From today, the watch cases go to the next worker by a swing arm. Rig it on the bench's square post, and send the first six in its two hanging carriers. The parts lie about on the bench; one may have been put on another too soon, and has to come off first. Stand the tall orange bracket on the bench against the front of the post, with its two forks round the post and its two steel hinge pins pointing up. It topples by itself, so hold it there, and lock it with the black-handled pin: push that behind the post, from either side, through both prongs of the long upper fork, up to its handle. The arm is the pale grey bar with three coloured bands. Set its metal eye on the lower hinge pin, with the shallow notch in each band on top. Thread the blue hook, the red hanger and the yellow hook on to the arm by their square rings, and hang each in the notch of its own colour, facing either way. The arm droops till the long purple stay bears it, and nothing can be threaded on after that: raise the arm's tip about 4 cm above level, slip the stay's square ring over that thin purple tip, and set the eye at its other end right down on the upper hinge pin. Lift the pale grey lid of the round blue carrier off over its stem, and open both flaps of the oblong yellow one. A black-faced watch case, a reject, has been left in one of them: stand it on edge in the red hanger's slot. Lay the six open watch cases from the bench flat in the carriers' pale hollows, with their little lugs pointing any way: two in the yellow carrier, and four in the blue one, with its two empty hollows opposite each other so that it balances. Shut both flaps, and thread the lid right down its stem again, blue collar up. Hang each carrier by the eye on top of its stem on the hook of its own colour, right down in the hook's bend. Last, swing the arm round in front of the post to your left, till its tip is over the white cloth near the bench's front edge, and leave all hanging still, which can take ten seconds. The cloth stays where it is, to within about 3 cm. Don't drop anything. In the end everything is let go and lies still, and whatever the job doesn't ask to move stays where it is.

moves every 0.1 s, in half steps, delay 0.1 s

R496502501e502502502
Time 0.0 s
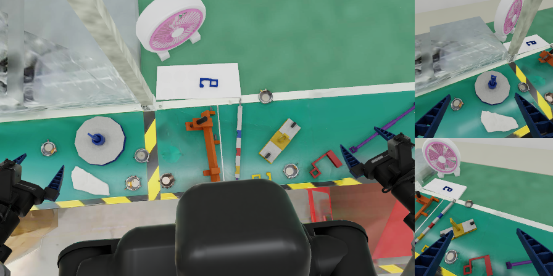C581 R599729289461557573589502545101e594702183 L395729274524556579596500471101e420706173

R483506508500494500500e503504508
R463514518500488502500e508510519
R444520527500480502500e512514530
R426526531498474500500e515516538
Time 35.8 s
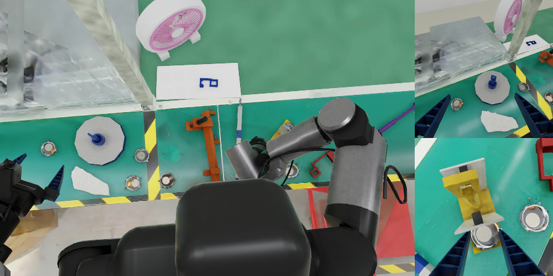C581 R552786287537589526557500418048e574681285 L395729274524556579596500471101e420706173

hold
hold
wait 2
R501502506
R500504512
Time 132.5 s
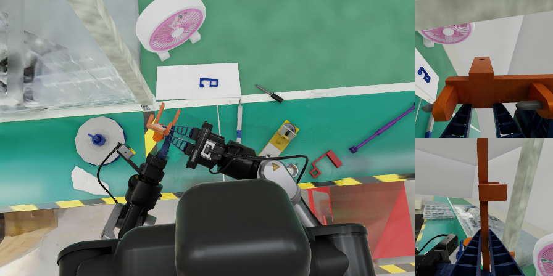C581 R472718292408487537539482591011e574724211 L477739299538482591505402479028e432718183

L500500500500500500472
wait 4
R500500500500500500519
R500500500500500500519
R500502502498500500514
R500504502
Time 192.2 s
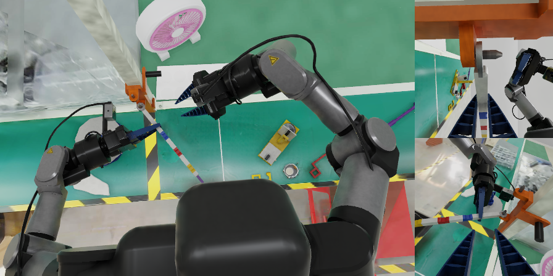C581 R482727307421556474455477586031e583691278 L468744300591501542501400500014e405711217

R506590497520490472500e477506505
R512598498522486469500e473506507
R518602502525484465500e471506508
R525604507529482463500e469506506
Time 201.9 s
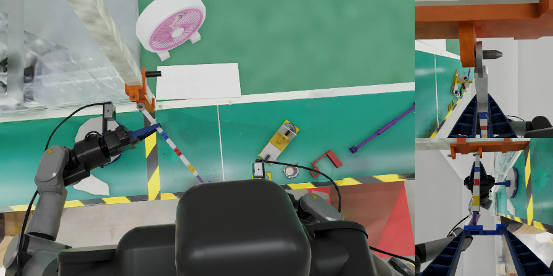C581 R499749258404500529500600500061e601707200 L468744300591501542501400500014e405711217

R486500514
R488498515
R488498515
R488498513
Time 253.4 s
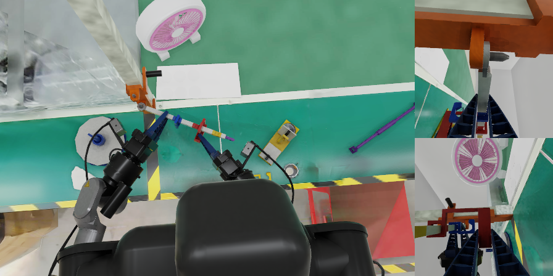C581 R494763297437502578499600497018e572722201 L473744310556501583493400506014e421718193

R492500501
R490500501e505502511
R490502501e504502513
R490500501
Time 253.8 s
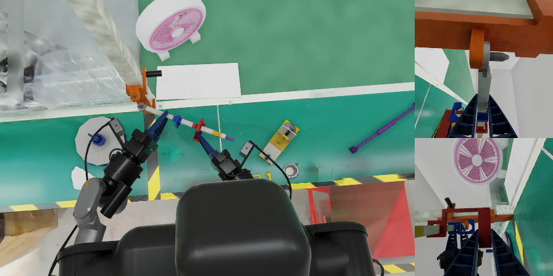C581 R493763297437502578499600497018e572722202 L473744310556501583493400506014e421718193

R494500499
hold
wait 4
R500504500
R502506502502498498490
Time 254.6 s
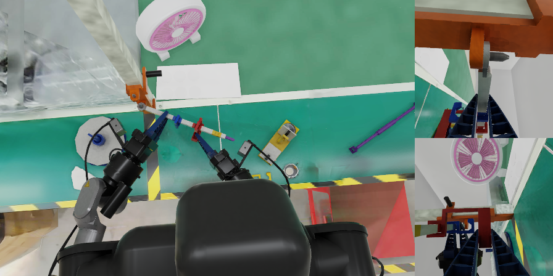C581 R492763297437502578499600497018e572722203 L473744310556501583493400506014e421718193

R502506502
R502504500500498500520
R502502498500500500520
R502502498500500498516
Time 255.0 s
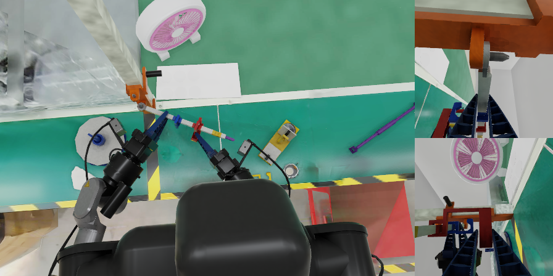C581 R492763297436501577499600498028e573723204 L473744310556501583493400506014e421718193

hold
hold
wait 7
R514500486e509494489
R538498456e530482468
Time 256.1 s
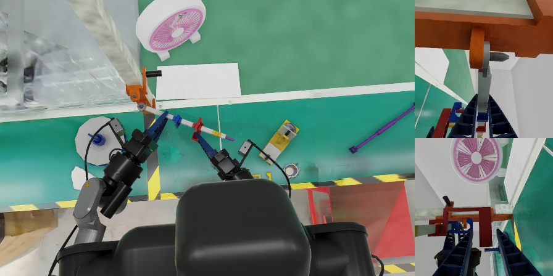C581 R492763297436502577500600498037e573722203 L473744310556501583493400506014e421718193

R545498447e533478462
R522502467e517486478
R503498490
hold
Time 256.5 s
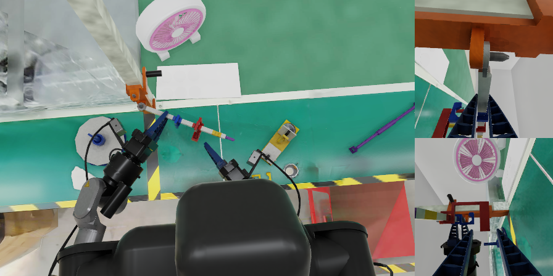C581 R499763290436502577501600498037e578719198 L473744310556501583493400506014e421718193

hold
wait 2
R500498498502498500500e502500502
R498488498506496499500e505500505
R498478500513492496500e513500508
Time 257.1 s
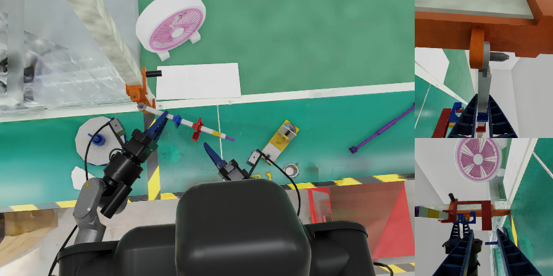C581 R498762289436501577500600499037e578719198 L473744310556501583493400506014e421718193

R494462497521486495500e519498512
R493454495525480493500e524498517
R491448489530476490500e530496520
R492446481536474488500e535494523
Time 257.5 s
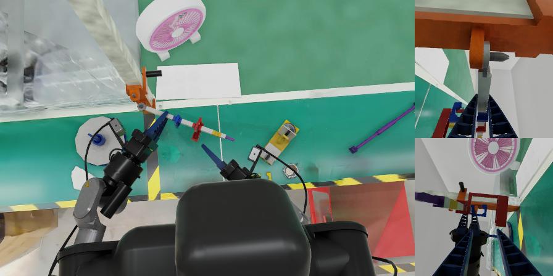C581 R497755287427494568505599514037e582718201 L473744310556501583493400506014e421718193

R490448470538468487500e539492527
R489454460538462483500e543488530
R490460450541460479500e544484532
R495472441541458475500e546482532
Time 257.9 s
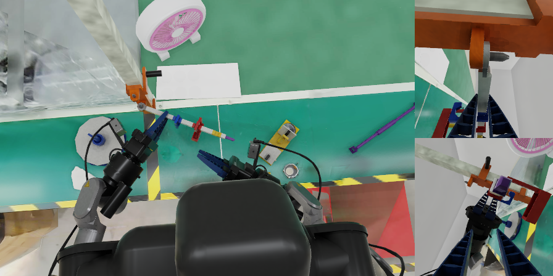C581 R494745279411487544508590542037e590716206 L473744310556501583493400506014e421718193

R502486434540454473500e546480534
R513504433540452469500e544478538
R524522435539452465500e543474540
R538536438537452460500e543470540
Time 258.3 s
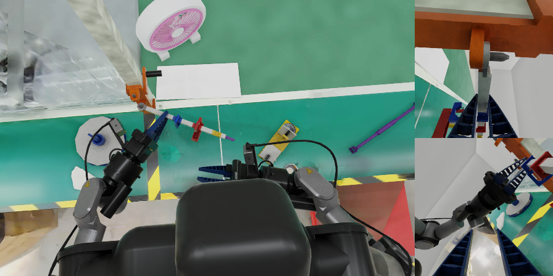C581 R496746262400504505506570571037e601711214 L473744310556501583493400506014e421718193

R553548446536454458500e542468538
R568556460534456454500e538466537
R580562476532460452500e536466537
R590560493532464452500e534464535
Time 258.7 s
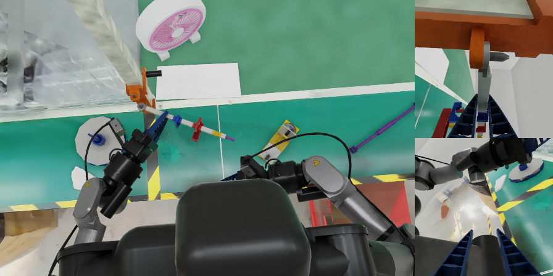C581 R507756253408534480501552585037e608705220 L473744310556501583493400506014e421718193

R598556506530468451500e530464532
R602548521528474453500e526464530
R601540533528478455500e525466527
R596532540525482459500e521468525
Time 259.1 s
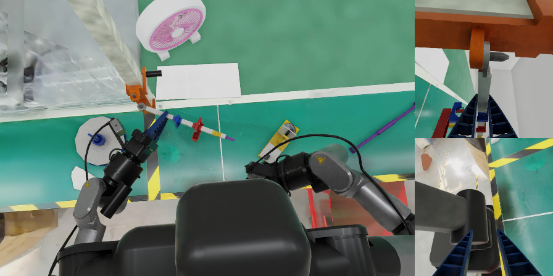C581 R528768254432568473496533594037e614698226 L473744310556501583493400506014e421718193

R587520543523486465500e518472520
R575512542520488468500e514476516
R560506536517492474500e510480513
R543502530512494481500e507484509
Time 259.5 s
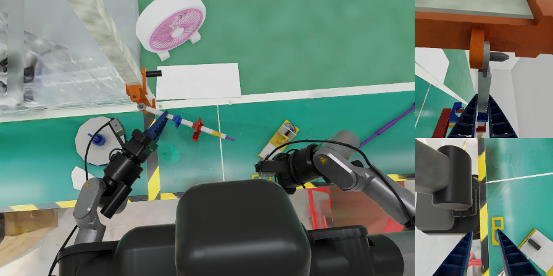C581 R545773262454586479493520598037e618692230 L473744310556501583493400506014e421718193

R526500517507496491500e503492506
R509498511e502496502
R503500504
hold
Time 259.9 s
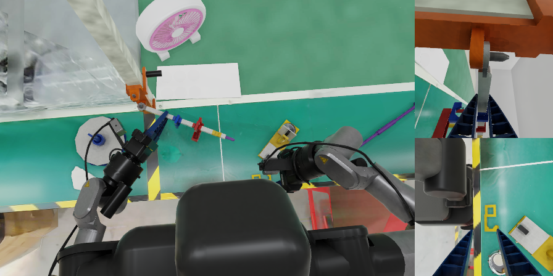C581 R549773265460590482492516598037e618690231 L473744310556501583493400506014e421718193

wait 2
R500504500502500496500e498502504
R494512497505498489500e495506507
R485518494510496483500e492510515
R472516496516496484500e490512519
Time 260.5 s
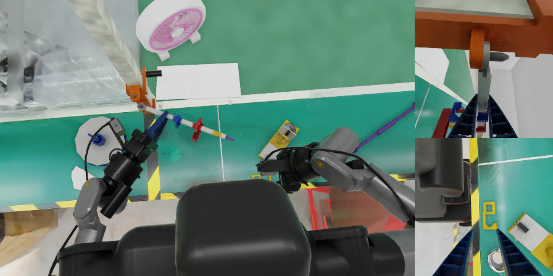C581 R550775265466593485493513599037e618691232 L473744310556501583493400506014e421718193

R466508498520496488500e490510519
R464500501519496492500e492508517
R472498500512498498500e492508513
R484498500e495504505
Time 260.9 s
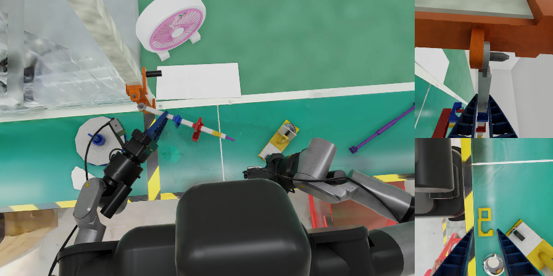C581 R545777265475597497493501600037e616693235 L473744310556501583493400506014e421718193

R494498499
R496498501
R496498501
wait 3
R494512499500500500510
R492524499500500500510
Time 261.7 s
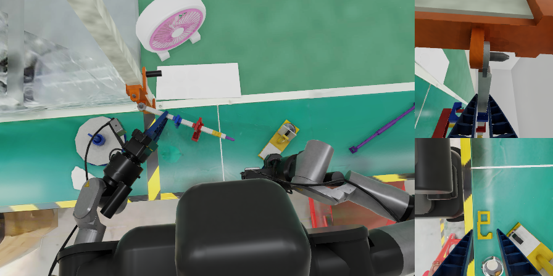C581 R543777266474597499492499600040e616693235 L473744310556501583493400506014e421718193

R492530497500500500505
R492528497
R494520497
R494522497
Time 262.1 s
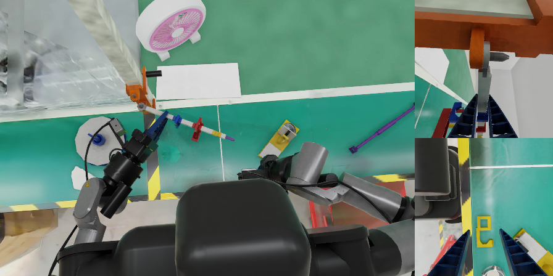C581 R542782265474597499492499600047e614697235 L473744310556501583493400506014e421718193

R494526499
R492528497
R492530499
R494522499
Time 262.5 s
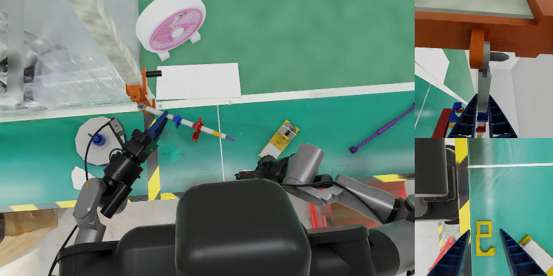C581 R540787265474597499492499600047e612699234 L473744310556501583493400506014e421718193

R498508500498500500460
R500502500500500500460
R502502500500500500468
R502502500500500500476
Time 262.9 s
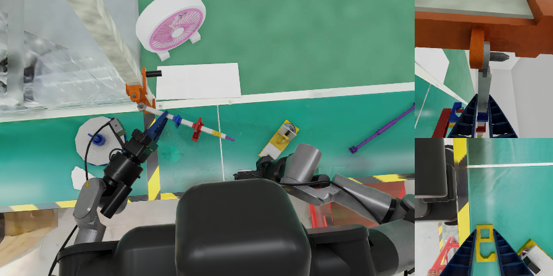C581 R540789265474597498492500600025e611701234 L473744310556501583493400506014e421718193

R502502500500500500476
R502502500500500500476
R502466500
R502432500
R501414504
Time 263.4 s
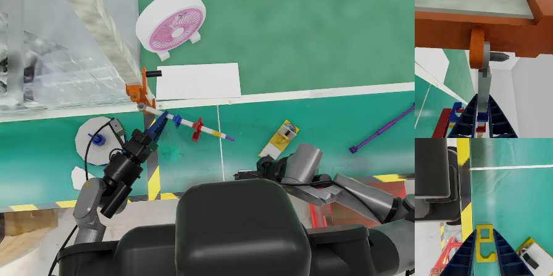C581 R540784264474597497493501600025e612699235 L473744310556501583493400506014e421718193

R503414504e524452533
R503450506e515466526
R505486507
hold
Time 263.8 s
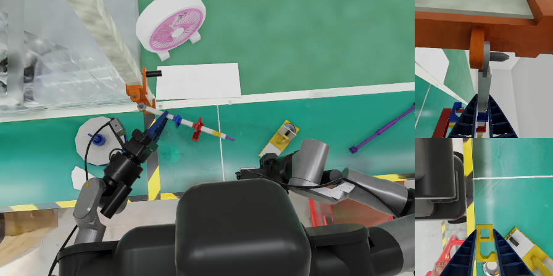C581 R540771265474596498493500600025e616692239 L473744310556501583493400506014e421718193

hold
R502502496e500502500
R501504490496498499490e498502500
R499508480492494501490e498504500
R498510471488492502490e496506499
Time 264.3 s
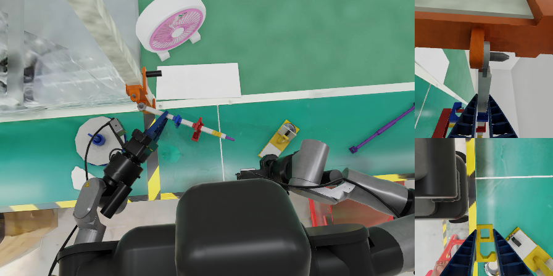C581 R540772264474596496491501600025e616692239 L473744310556501583493400506014e421718193

R495512463483490504490e496506498
R494514455479490507490e496508498
R491512446477488509490e497508496
R487508442474488513490e495510493
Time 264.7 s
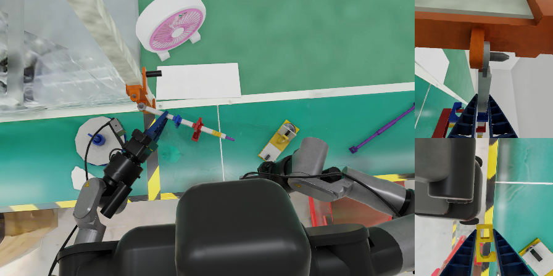C581 R539774255470594481482514597025e615694239 L473744310556501583493400506014e421718193

R482504439472486517490e493512493
R479498441471488521490e493512493
R473490440471490524490e493512493
R469484444470492526490e493512491
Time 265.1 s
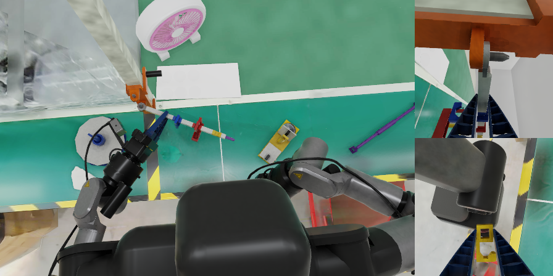C581 R534773242461583459469530590025e614696237 L473744310556501583493400506014e421718193

R464476451472494533490e491514491
R459468456473496537490e493514491
R456462468475502539490e493514491
R452458480479506542490e491514489
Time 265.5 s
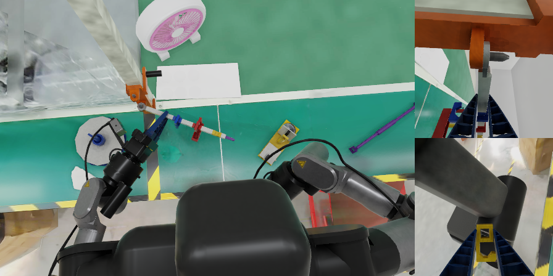C581 R525765231442557441454537581025e612699236 L473744310556501583493400506014e421718193

R454454494481512542490e491514489
R455450508482516544490e491514489
R457452525486520545490e489514491
R461454539490526543490e489514489
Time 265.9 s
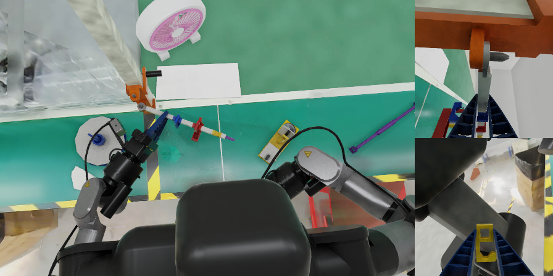C581 R516755231424530442450531581025e611701234 L473744310556501583493400506014e421718193

R467456552495530540490e492514487
R474460563497534538490e491512489
R480466576500538534490e491512491
R492476582500540530490e489512489
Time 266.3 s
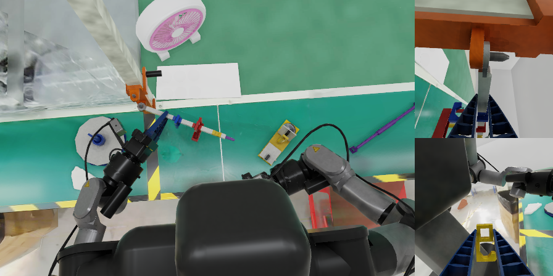C581 R509744246407500464464518592025e609704232 L473744310556501583493400506014e421718193

R499482585503542527490e489512489
R509488586505542521490e491510489
R515496585506542517490e491510489
R523502586506542515490e491510491
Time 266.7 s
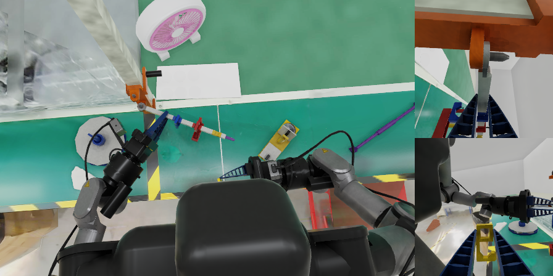C581 R510740262402485490488510599025e607706230 L473744310556501583493400506014e421718193

R528508580505540511490e491510491
R531510571505538507490e493508491
R532512563506534503490e495506491
R532514552504530501490e495506493
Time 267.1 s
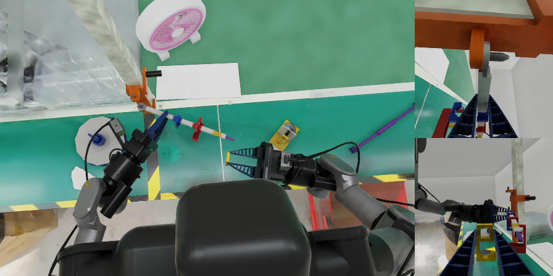C581 R516741278404477517516505599025e605708228 L473744310556501583493400506014e421718193

R528512546504526501490e495506495
R524512535502520500490e494506497
R517512524502514500490e494504497
R510510513500508500490e496504499
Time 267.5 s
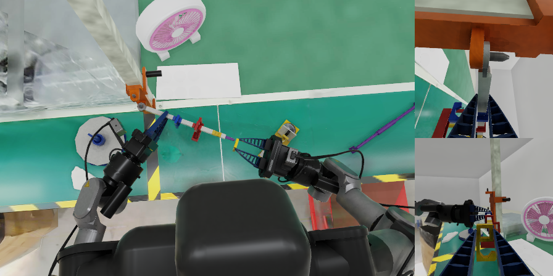C581 R521743287408476532533502594025e605708227 L473744310556501583493400506014e421718193

R503504504e498502500
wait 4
R498500502
R496500503
R494500503
